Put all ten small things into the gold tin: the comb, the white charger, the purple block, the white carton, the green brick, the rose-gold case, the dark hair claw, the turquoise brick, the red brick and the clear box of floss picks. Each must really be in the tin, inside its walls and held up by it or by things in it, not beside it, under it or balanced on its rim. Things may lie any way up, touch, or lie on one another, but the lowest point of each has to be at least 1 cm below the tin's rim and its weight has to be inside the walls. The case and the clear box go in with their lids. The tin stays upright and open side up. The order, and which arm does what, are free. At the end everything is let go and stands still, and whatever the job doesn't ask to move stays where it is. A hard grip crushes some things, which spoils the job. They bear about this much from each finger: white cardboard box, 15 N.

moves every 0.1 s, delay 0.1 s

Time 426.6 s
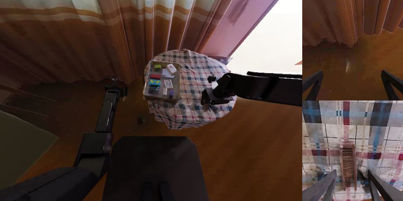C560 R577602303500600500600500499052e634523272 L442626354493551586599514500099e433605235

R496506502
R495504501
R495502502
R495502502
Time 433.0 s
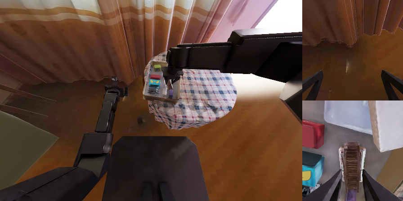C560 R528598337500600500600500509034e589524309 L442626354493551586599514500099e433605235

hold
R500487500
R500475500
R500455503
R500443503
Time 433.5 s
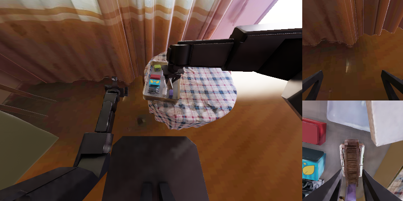C560 R528591337501600499600499509034e590519308 L442626354493551586599514500099e433605235

R501445504509495502500
R502452503515492504500
R506463498515492504500
R507468498514493504500
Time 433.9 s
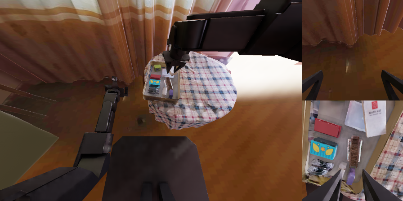C560 R528574338498599514598500518034e593508307 L442626354493551586599514500099e433605235

R506474497512493503500
R508479497510495503500
R510486497507497502500
R511491497506498502500
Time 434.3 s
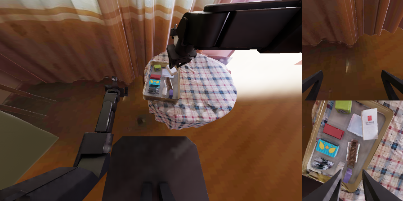C560 R529568336493596526597500525034e599506304 L442626354493551586599514500099e433605235

R508494499504499501500
R506495499
R504496501
R504495501
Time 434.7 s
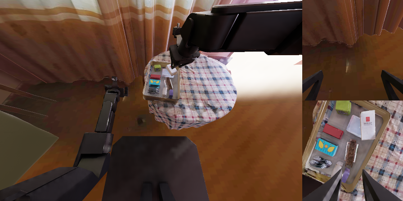C560 R530567336492595529596499527034e601506302 L442626354493551586599514500099e433605235

R504495501
R504496501
R504496502
R503496502
R500497501
R500498501
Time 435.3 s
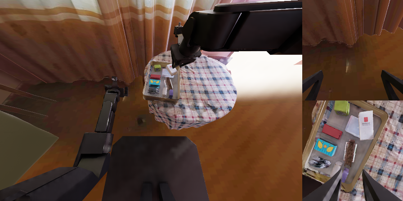C560 R531566336492595530596499526034e602505302 L442626354493551586599514500099e433605235

hold
hold
hold
hold
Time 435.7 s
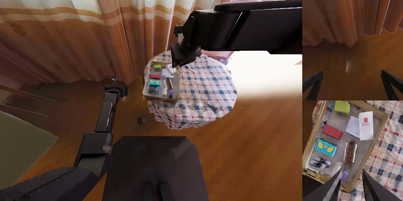C560 R531566336492595530596499526034e602505302 L442626354493551586599514500099e433605235

hold
hold
hold
hold
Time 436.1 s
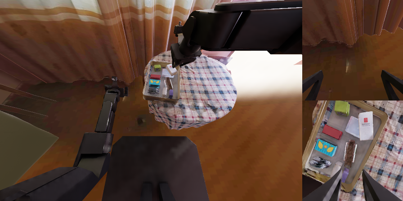C560 R531566336492595530596500526034e602505302 L442626354493551586599514500099e433605235

hold
hold
hold
hold
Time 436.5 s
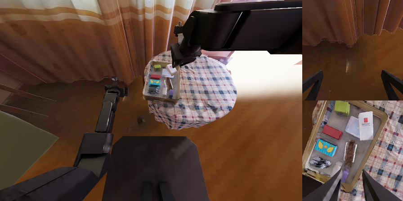C560 R531566336492595530596500526034e602505302 L442626354493551586599514500099e433605235

done
